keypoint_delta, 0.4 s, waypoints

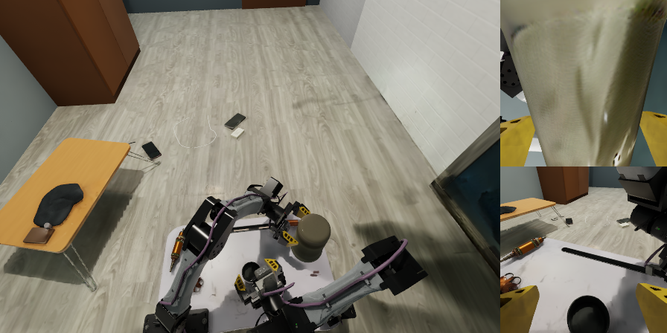R -4 744 194, -47 20 86, 88 -2 48, 86. L 161 761 326, 80 7 -59, 59 2 81, 93. Camera 881, -2 78 62, 100 2 0

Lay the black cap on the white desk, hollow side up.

R500500500504500502496500498 L508503498491500487506501511
